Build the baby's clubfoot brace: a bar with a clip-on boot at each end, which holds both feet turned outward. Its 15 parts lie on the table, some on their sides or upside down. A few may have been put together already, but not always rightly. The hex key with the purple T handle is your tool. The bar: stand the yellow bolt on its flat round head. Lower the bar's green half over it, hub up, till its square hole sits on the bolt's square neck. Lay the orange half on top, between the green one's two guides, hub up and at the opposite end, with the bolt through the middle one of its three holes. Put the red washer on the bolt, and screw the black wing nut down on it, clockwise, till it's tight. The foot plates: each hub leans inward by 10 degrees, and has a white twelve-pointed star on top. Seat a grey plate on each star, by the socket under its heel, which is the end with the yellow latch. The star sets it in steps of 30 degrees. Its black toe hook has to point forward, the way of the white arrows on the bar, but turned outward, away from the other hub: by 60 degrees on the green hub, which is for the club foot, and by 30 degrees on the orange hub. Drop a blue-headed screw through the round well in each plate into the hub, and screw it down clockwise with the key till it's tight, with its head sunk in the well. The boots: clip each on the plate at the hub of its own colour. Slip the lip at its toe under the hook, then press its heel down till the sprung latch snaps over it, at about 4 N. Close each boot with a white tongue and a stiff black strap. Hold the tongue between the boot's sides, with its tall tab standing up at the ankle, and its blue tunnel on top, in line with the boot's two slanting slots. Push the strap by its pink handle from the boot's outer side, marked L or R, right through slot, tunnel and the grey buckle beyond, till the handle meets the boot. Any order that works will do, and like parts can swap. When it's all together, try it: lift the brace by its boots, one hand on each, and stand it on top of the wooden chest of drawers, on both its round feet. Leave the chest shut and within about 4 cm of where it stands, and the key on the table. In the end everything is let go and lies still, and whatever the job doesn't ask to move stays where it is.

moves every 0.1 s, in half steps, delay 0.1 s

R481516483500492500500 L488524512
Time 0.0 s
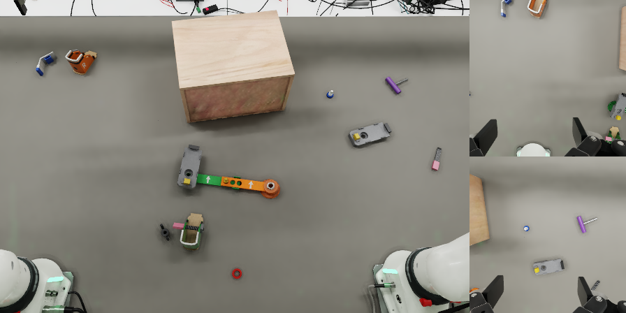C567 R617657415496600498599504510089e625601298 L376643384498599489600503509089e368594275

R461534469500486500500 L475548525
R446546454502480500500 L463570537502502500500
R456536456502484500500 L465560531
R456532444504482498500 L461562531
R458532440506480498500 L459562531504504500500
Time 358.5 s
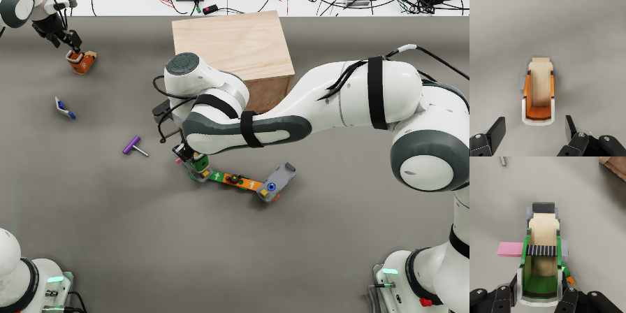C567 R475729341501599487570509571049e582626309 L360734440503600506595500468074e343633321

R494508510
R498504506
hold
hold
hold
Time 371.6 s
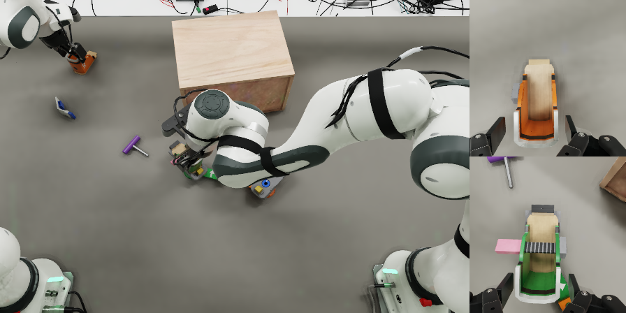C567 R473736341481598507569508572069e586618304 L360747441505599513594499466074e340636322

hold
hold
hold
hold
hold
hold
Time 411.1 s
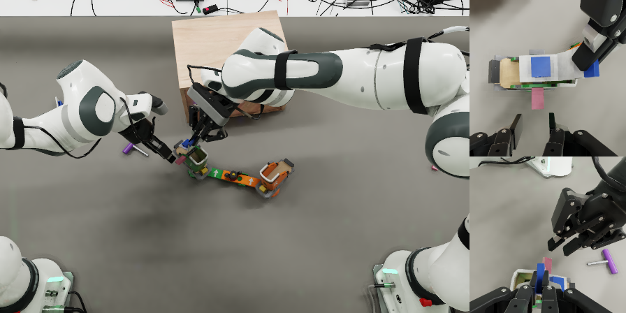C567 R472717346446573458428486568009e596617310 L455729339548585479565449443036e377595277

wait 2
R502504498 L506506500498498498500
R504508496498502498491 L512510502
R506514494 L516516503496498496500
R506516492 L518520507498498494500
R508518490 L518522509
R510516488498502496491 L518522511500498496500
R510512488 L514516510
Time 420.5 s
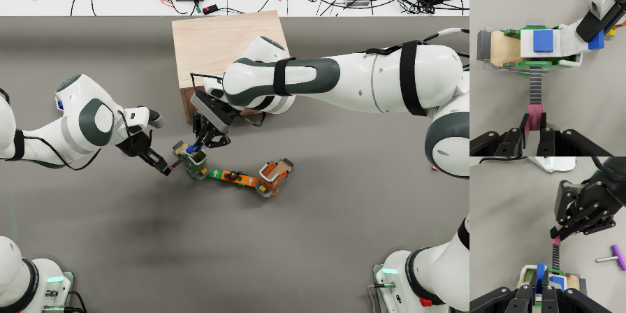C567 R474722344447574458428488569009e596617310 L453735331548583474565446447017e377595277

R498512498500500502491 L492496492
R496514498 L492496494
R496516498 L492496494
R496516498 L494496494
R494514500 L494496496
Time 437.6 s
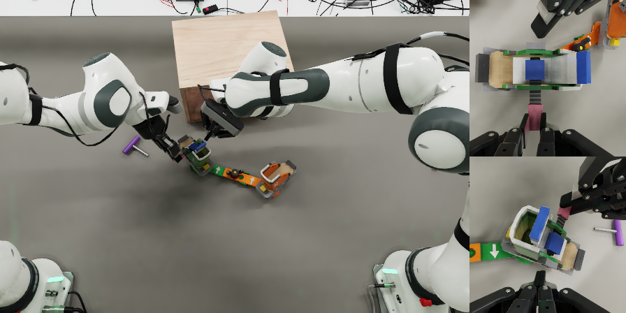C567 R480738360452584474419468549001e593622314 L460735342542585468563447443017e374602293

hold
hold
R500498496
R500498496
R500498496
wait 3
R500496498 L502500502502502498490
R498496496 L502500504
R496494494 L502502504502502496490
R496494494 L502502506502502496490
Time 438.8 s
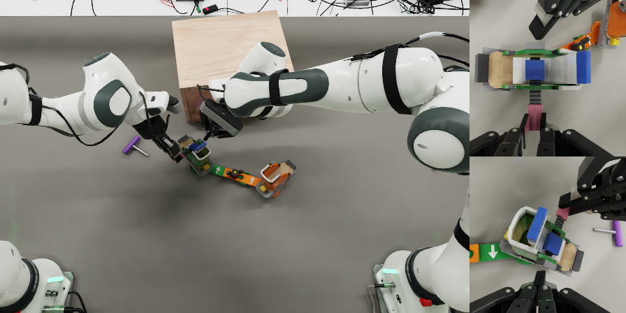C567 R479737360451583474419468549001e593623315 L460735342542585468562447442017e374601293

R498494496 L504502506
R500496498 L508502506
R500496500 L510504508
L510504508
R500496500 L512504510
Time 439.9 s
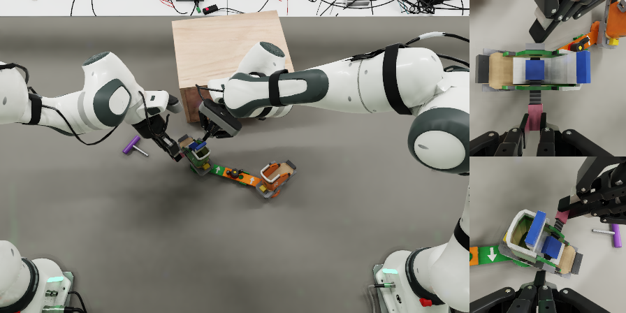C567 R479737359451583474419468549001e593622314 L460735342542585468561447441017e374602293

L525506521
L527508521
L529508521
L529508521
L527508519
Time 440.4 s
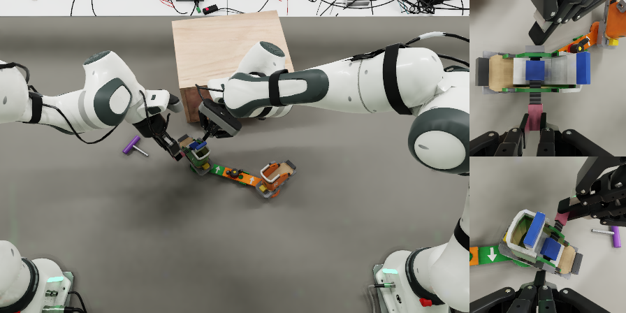C567 R479737359451583474419468549001e593622314 L460735343542585468561448440017e374602293

L525508519
L525508517
L523508517
L523508517
L521508515
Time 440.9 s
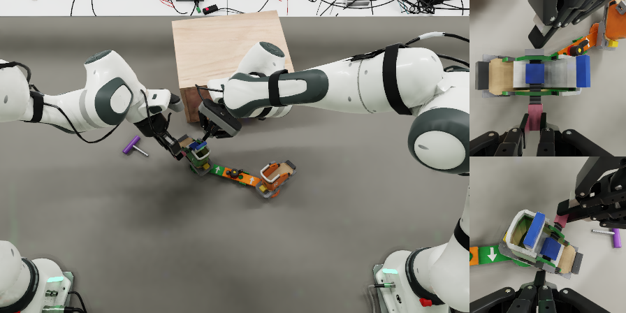C567 R479737359451583474419468549001e593622314 L461735344542585468561447441017e374602294

L516508513
L512506508
L506504504
hold
R498498496
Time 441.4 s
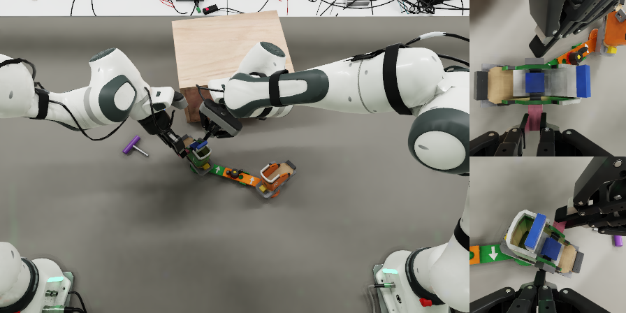C567 R479737360452584474419468549001e593622314 L463735345544584468561446442017e374604297

R496498496
R496498496
R496498496
R496498496
R498498496
R498498496
R498498496
R498498496
R508494502 L498500500
R518490509498502498498 L498496500
R548492508492512494534 L498496500
R576494509488524488534 L498496500
R602496508485534483532 L496496498502500500514
R620500510485540481520 L494496496500500500513
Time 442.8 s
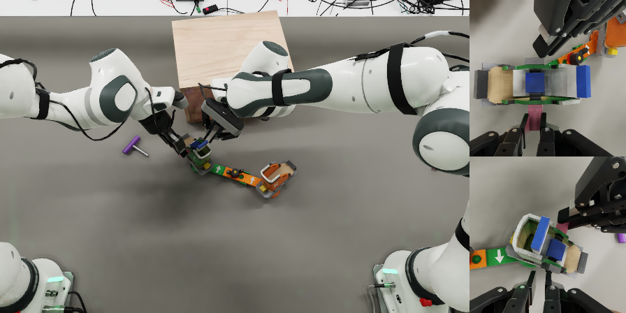C567 R484736358453584474422474557027e595619312 L464735346544584469561447441017e374604297

R608502514489534484508 L494496492498502500513
R610502514489536484500 L474482487500502500508
R612502514487538484500 L453468480
R596502515489534486500 L447464478
R602502516489536486500 L427466483504508506500
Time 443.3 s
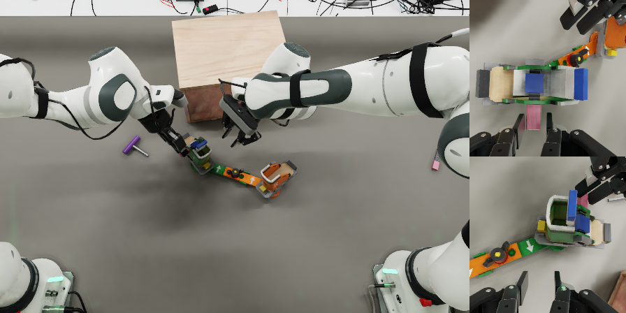C567 R500736357457587476434488574035e601612307 L462733347544584469561447441030e374603295

R606502514489540484500 L414474489510512510500
R594502513490534488500 L422482487510512510500
R600500512490536486500 L412492497515520517500
R606500512490540486500 L402502509519526523500
R594498513490534488500 L410506509517524523500
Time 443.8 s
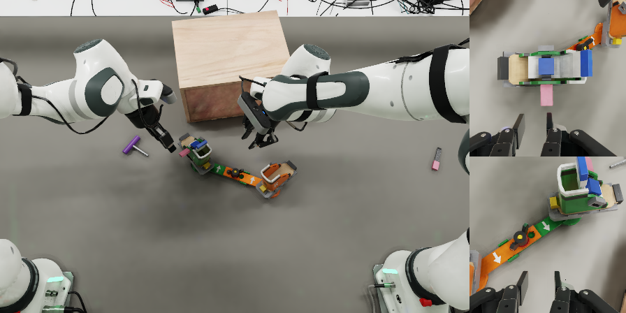C567 R515737356461589477450500587035e605607301 L452730349536589473559455433030e373600289

R598498513490536488500 L405506515517526523500
R602498512490540486500 L399506516517528527500
R590498513492536488500 L410504511513526522500
R596498511492538488500 L407502513513528524500
R602496510492540488500 L401502517515530527500
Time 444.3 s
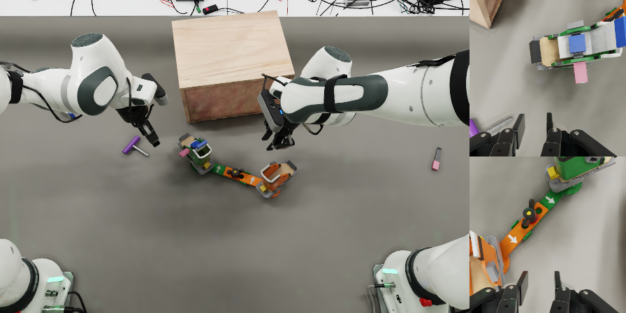C567 R529737355465591480470510595035e609603296 L440732355521595479553470421030e373599287

R590496511492534490500 L413500513513526524500
R598496511492536488500 L409498515513528526500
R602496510492540488500 L405500517513530528500
R590498511494536488500 L416498511509528526500
R598498509494536488500 L413498513509528526500
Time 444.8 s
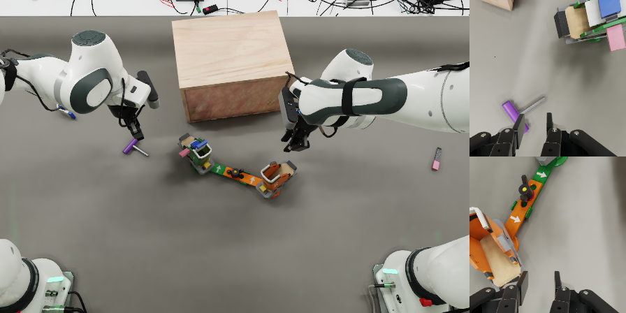C567 R544738355467593481493517598035e614599290 L426734361505599486543486411030e373598287

R604496510494540486500 L409498519509530530500
R592496511496534488500 L419496515507526526500
R600496512496536486500 L415496517507526528500
R606496510497538484500 L411496521507530530500
R596498511498532486500 L421496517505526528500
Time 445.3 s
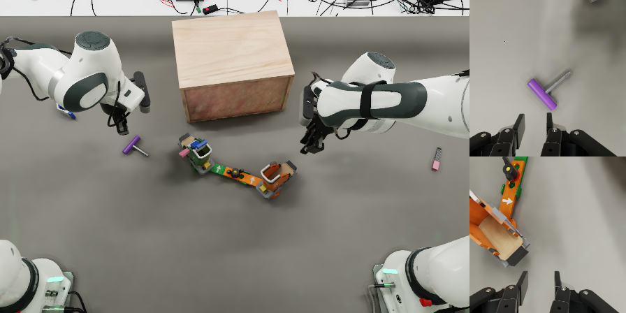C567 R558738354470594483518523596035e618597285 L414735367488599494529498404030e372599287

R600498512498534486500 L417496519503526528500
R606496510496538486500 L413498523503528532500
R594496511498534488500 L423500519503524528500
R600496512498536486500 L423502521501524530500
R606496510498538486500 L419506525501526532500
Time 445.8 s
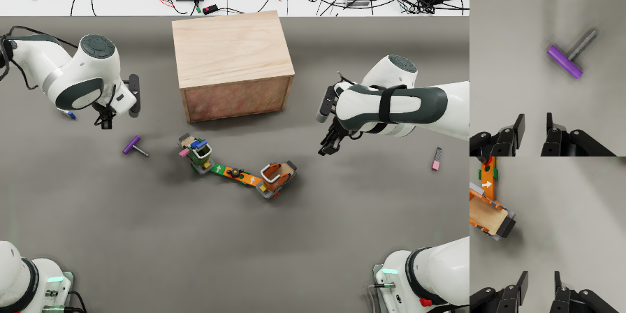C567 R572738353474595485540525588035e622595280 L401735372471596503514507401030e372599288

R594496509500534488500 L429508522499522528500
R600496510500536488500 L427512523497522528500
R606496510500538486500 L421514529497524532500
R594496511500534488500 L431514524497520528500
R598496509502536486500 L427514525495520530500
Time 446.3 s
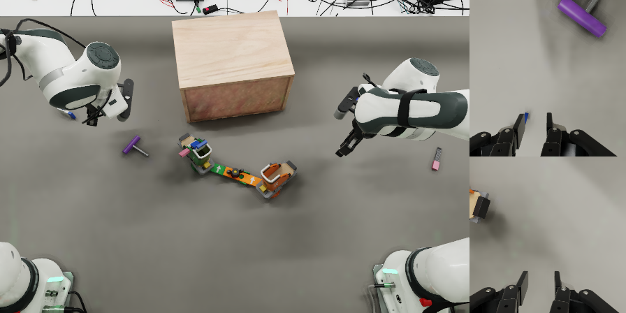C567 R587738352478597487561524576035e625594275 L388735378456589511497510401030e371600290

R604496510502540486500 L423514529495522534500
R592496509502534488500 L431512526495520530500
R598494509502536488500 L431520528495520532500
R604494510502538488500 L427528527495522536500
R594494509502534488500 L437528522495518532500
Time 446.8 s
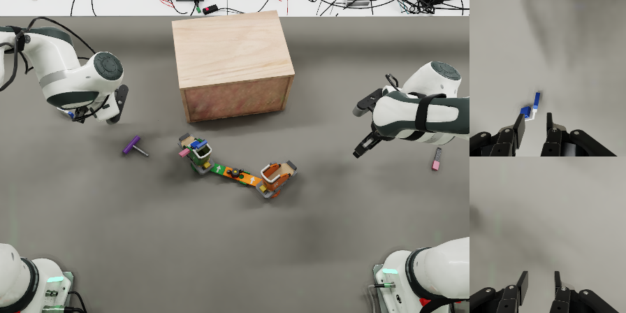C567 R601739351482598489578521559035e628594271 L376736384442580518481508402030e371603295

R600496508504536488500 L439542522495518532500
R604496508504540488500 L437550526493518536500
R592496507504534488500 L445546520495516532500
R598494505504536488500 L464536513495510522500
R604494506504540488500 L478522505496504512500
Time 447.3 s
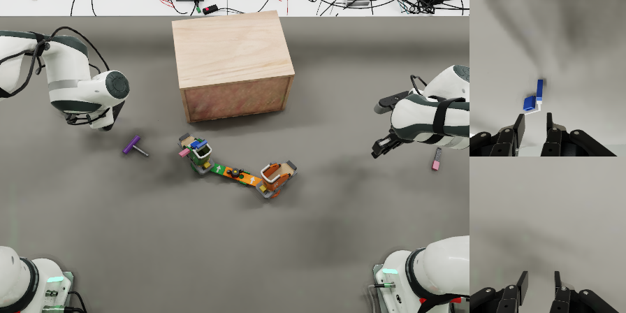C567 R615739350485599491590517539035e629593268 L367744388432569523470503405030e371607302

R592494507504534488500 L484506503496502508500
R598496505504536488500 L484496501498502508500
R604496506504540488500 L484494499498502508500
R592496505504534490500 L484496495498502508500
R600496504506536490500 L486500496498502506500
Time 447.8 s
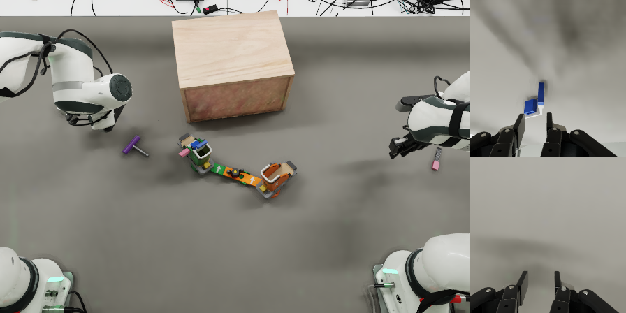C567 R630739349489599494598512516035e630593266 L366744389430568523470502405030e371609305

R606494504506540488500 L490502496
R594494503506534488500 L494504496
R598494501506536488500 L498504494
R602494502506540488500 L500502496
R592496501506534490500
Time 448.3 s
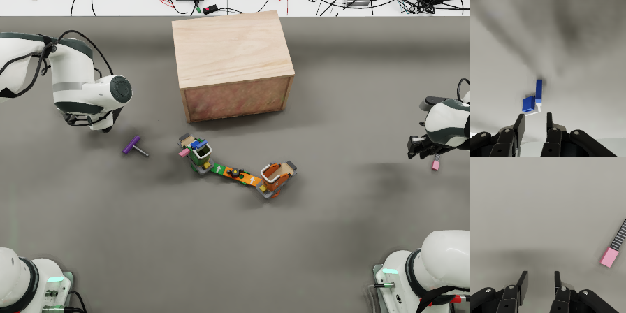C567 R644739349493600497599507492035e631593266 L365744389429567523469501405030e371609305

R594502499506536490500
R592508499506534490500
R588514499506534490500
R568514500504522492500
R560520502502520492500
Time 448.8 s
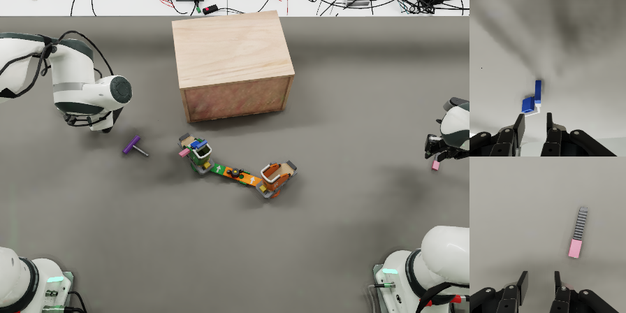C567 R656739348496600500596504472035e632593266 L365744389429567523469500405030e371609305

R554526506502518494500
R554530508502516494500
R552532506502514494500
R550532506500514494500
R548528506500512494500
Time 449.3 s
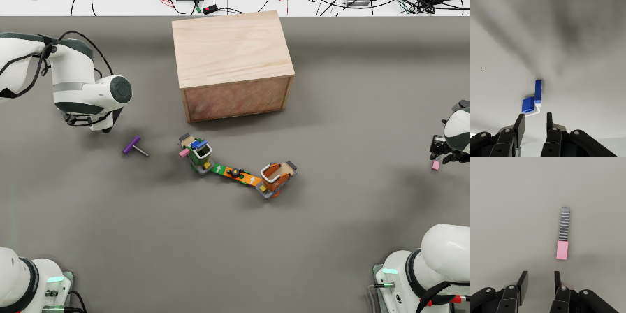C567 R661742348498600502593503462035e633593268 L365744389429567523469500405030e371609305

R546526506500510494500
R548524506502510494500
R546522508502510494500
R542518507500506494500
R536516505500504494500
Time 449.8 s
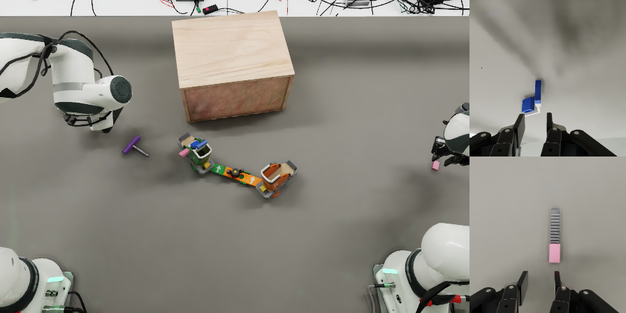C567 R663745347499600502590502457035e634594271 L365744389429567523469500405030e371609305

R534512507
R532510509
R532510507
R528510507
R520508507
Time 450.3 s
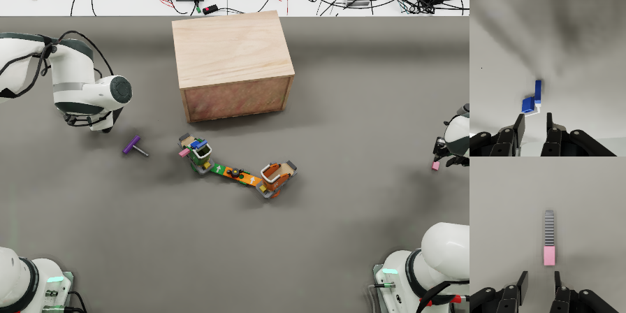C567 R666746347501600502590500456035e635594273 L365744389429567523469500405030e371609305

R512504506
R504502506
hold
hold
R496496498
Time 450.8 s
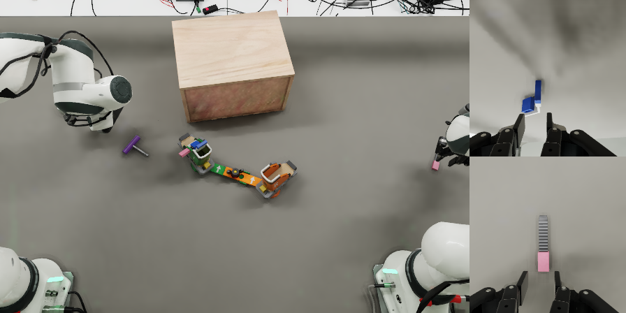C567 R668747348501600502590500456035e636594276 L365744389429567523469500405030e371610305

R496496498
R496496498
R496496498
R496496498
R496496498
R496496498
R496516498 L494518500
R498532498 L490534502500502500500
R498538498 L488540502
R498548496 L486550504
R498550498 L488556508
R498548500498498502500 L492558510
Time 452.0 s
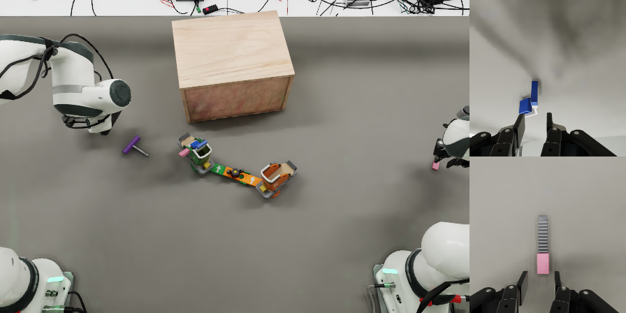C567 R668750348502600503590499456035e637595279 L363747388428566524467499405030e371610306

R498542500 L494554510500500496500
R498536502 L496550514
R500532504 L495544516
R500530506 L493542520
R500532506 L491542520
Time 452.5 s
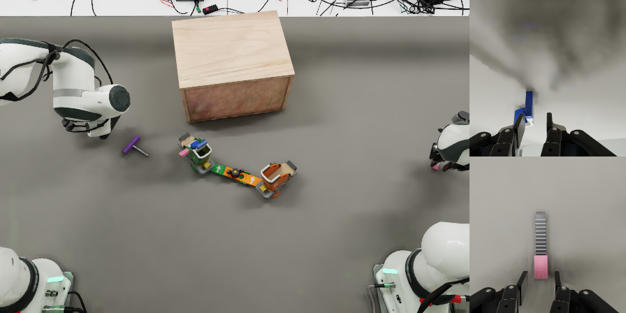C567 R668755347502600502590499456035e639596284 L362751387429566524467498406030e371612308

R500526506 L493540520
R500522508 L497536518
R500518508 L499532516502498494500
R500514508 L501530516502498494500
R500512508 L501528516
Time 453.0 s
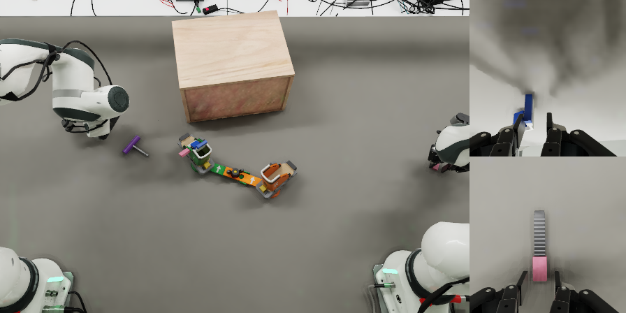C567 R668757347502600502590499456035e640597287 L361752388429566524467498406030e370613310

R498512508 L501528516
R500512508 L500526514
R500510506 L500522508
R500506502 L500514504
L500504502
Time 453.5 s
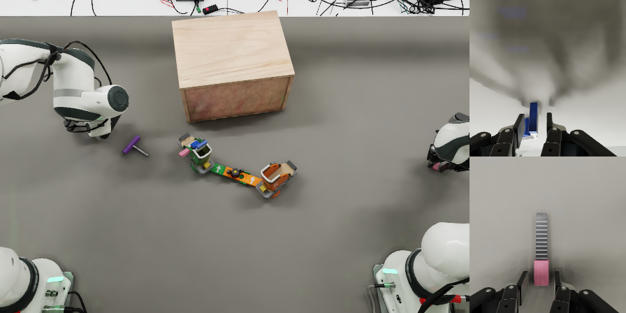C567 R668759348501600502590500457035e640598288 L361756389430567524468500405030e370615312

L500496500
L500492500
R500496500 L500492498
R500496500 L500492498
R500496500 L500492498
R500496498 L500492498
R500496498 L500492498
R500496498 L500492498
R500496498 L500492496
R500496498 L500494496
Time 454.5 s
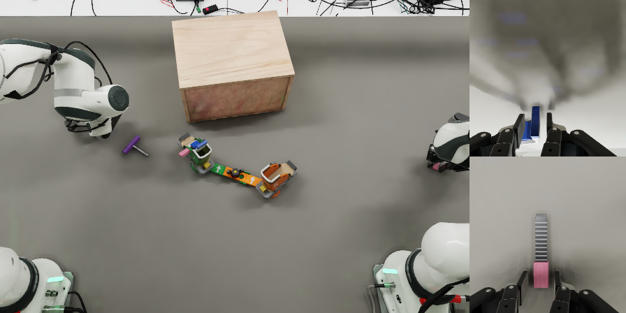C567 R668759348501600502590500457035e640598289 L361756390430567524468500405030e370616312

R500496498 L500496496
R500496498 L500498494
R500496498 L500500494
R500496498 L500500494
hold
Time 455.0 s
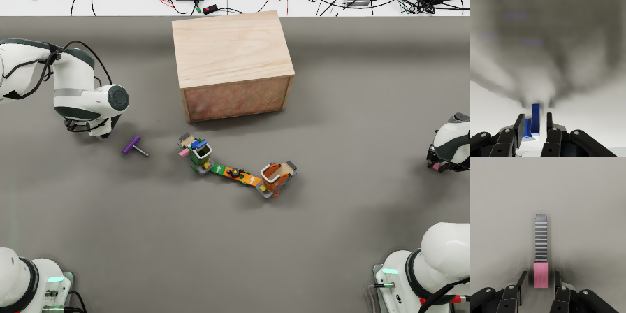C567 R668759348501600502590500457035e640598289 L361756390430567524468500405030e370616312

hold
hold
R498500496
R498500496
R498500496
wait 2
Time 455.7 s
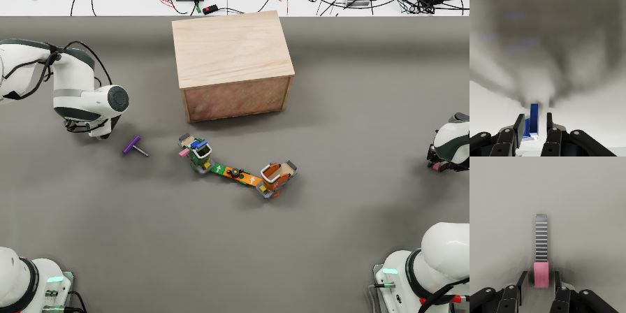C567 R668759348501600502590500457035e640598289 L361756390430567524467500405030e370615312

hold
hold
R500500500500500500465 L500500500500500500470
R500500500500500500465 L500500500500500500470
R500500500500500500467 L500500500500500500470
R500500500500500500482 L500500500500500500485
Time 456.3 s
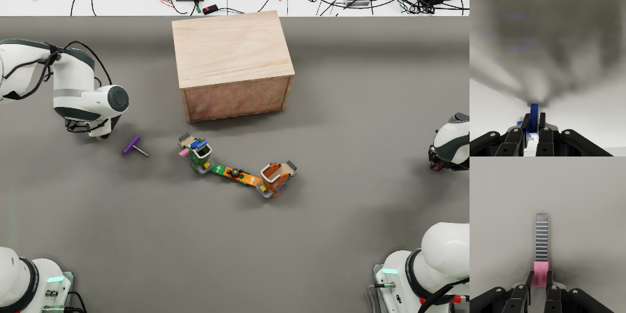C567 R668759348501600502590500457017e640598288 L361756390430567524467500405010e370615311

R500500500500500500483 L500500500500500500491
R500500500500500500483 L500500500500500500491
R500500500500500500483 L500500500500500500491
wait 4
R500480500 L500478500
R500458500 L498458502
R488436496498496502490 L500428500496500498491
R478418491496492504490 L502406494492500494491
R455422482494484506490 L508394486486498490491
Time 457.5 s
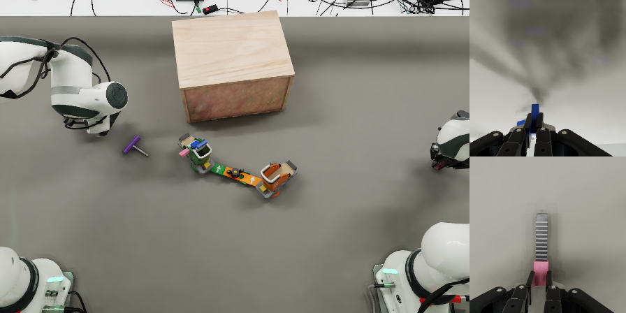C567 R666753348499600501590501457017e638596282 L361749391430567525466499406010e369612307

R435430478494478506490 L511392480485498485491
R421442473492474508490 L515394479483498485491
R439464480494480504490 L511428478486498488491
R435478482496480506490 L513434478486498488491
R429488481494478508490 L517436479485498485491
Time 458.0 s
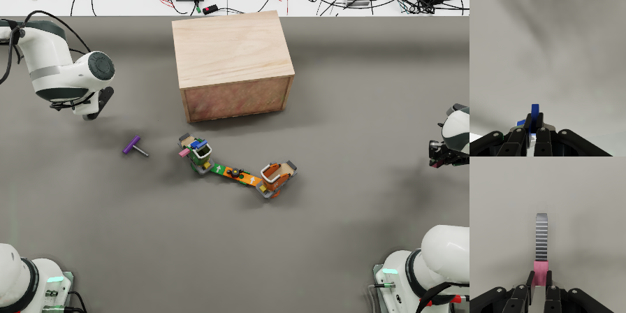C567 R655742343495600496595504469017e632593267 L363730391435573520464494407010e369602294

R415494479492476510490 L521426479481498481491
R430494488494482508490 L517436485485498485491
R426492491496480508490 L522430489487498486491
R420492491496480510490 L528430487485498483491
R408490489494476512490 L537426483481498481491
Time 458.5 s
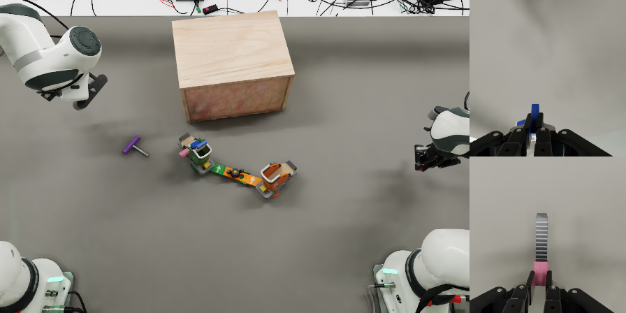C567 R641741340489599490598509482017e631593262 L366718388442580514462489408010e370598285

R430492494496482508490 L526442489485496485491
R428490493496482508490 L534444487485496485491
R424490491496480510490 L545452482483496485491
R410490489494476514490 L557450478481498481491
R432492496496482510490 L547460484485498485491
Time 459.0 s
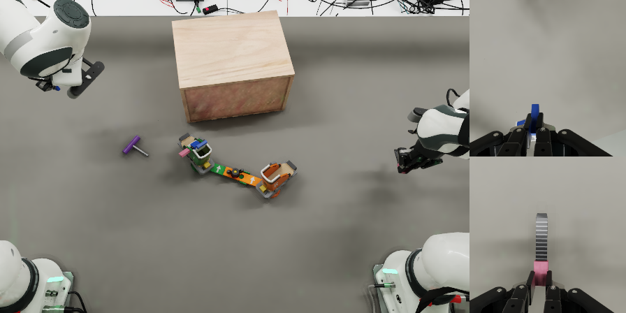C567 R626740337484597484599516495017e631593261 L371707386449585508460484410010e371595279

R430490496496482510490 L555464482485498483491
R424490495496482510490 L565470476483498483491
R410488493496478514490 L579472473479498479491
R430488498496482510490 L565476478483498483491
R428488495496482510490 L575482477483500483491
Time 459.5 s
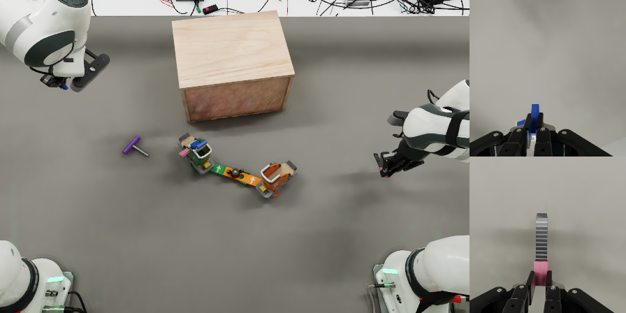C567 R612739333479595479597523507017e630593260 L380702383456590502457481412010e372595277

R424488491496482512490 L585488473483500481491
R410488487496478514490 L601492466479500479491
R428490491498482510490 L585494473483500481491
R426490487498482510490 L589496475483500481491
R423490483498482512490 L593498473481500479491
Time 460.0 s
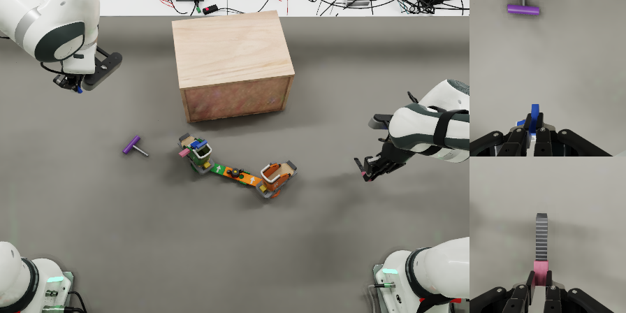C567 R599738329474593474593531518017e630593260 L393700379463593498454479414010e374595276

R413488477496480514490 L605500470479500477491
R429490483496484512490 L591502475481500481491
R427490481498484512490 L595504477479500479491
R421490477498482514490 L601506476477500477491
R413490471498480514490 L611506474477500475491
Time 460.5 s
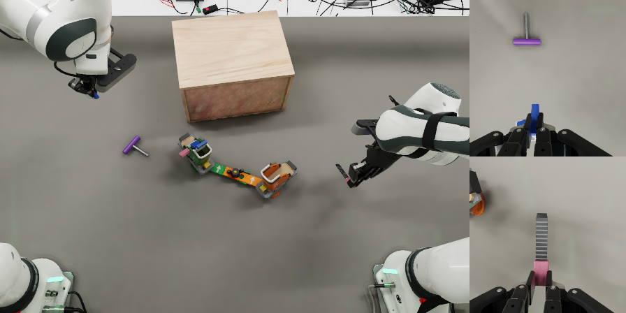C567 R586737323469590470587540528017e630593260 L406700373471595492451478416010e375595277

R425492477498484512490 L597506479479500479491
R423492477498482512490 L599504477479502479491
R419492475496482514490 L605504474477502477491
R409494473495480516490 L613502470477502475491
R425498479496484512490 L597502475479500479491
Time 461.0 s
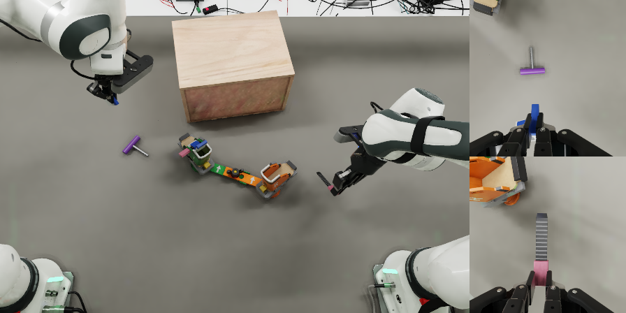C567 R572734316464586465579549538017e630593260 L421700369480597486447477419010e376596280

R421500481496484512490 L599502475479502477491
R415500481496482512490 L605500474477502477491
R405500479496480514490 L615500470475502475491
R420506485496484510490 L599500473479500479491
R446512496496490506490 L601500474479502477491
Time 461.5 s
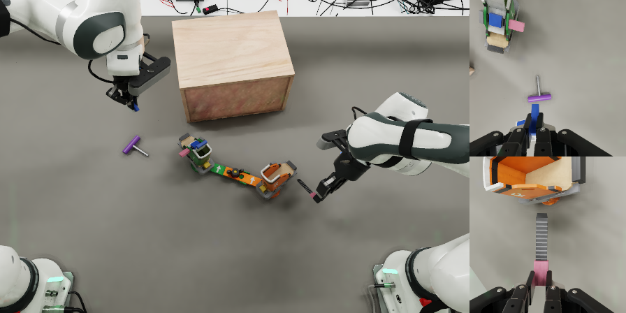C567 R558731310459583461569556546017e629593261 L435700364489597481442478421010e377597283

R470514505494494502490 L605500472477500477491
R482516511 L615498468477502473491
R486514511 L599498473479502477491
R486512511 L601498474479502477491
R488512512 L607498474479502475491
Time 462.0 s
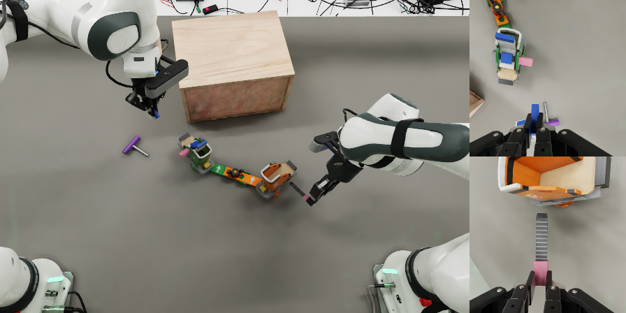C567 R556732309459582460567557548017e627593264 L449700359497597475439478424010e378599287

R488512510 L617498470477502473491
R492512506 L601498478481502477491
R498510502 L605500478481502475491
R500506500 L611498476481500473491
L621498472479500471491
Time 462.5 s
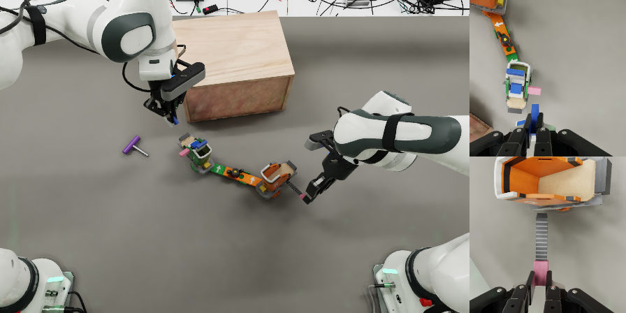C567 R554734310460581457567558547017e625593267 L463700355506595469435480427010e380602291

R502496500 L601498478481500475491
R502494500 L605498476481502475491
R502494498 L609496474481502475491
R502494498 L621496470479502471491
R502494498 L603496476481500475491
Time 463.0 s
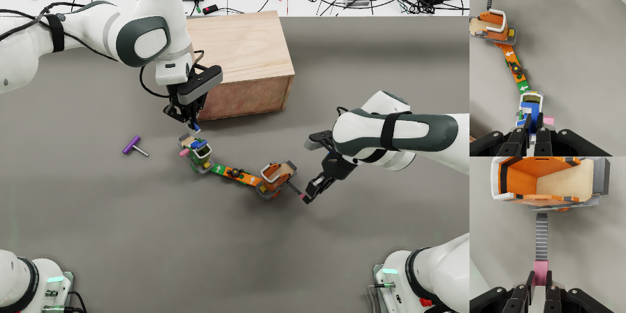C567 R554734311460581457567558546017e624593268 L477700350516592464431484429010e381604295

R502494498 L605496476481500475491
R502494498 L609496476481500473491
R502494496 L619494470479502471491
R502496496 L601494476481502475491
R502498496 L603502476479502473491
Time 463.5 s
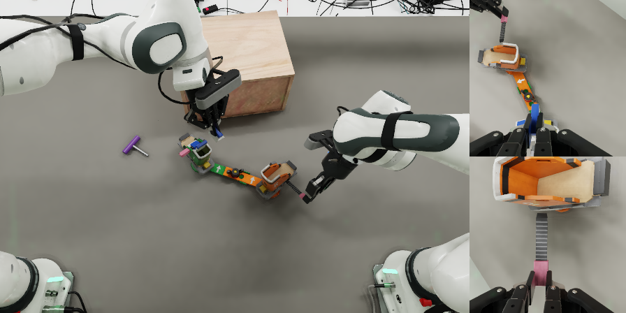C567 R554733311460581458567558547017e625593268 L492701345525588460428489431010e384608300

R504500496 L609508476477502469491
R504502494 L617514472475502465491
R504502496 L597512477477500471491
L599514475477500469491
L605512476477500467491
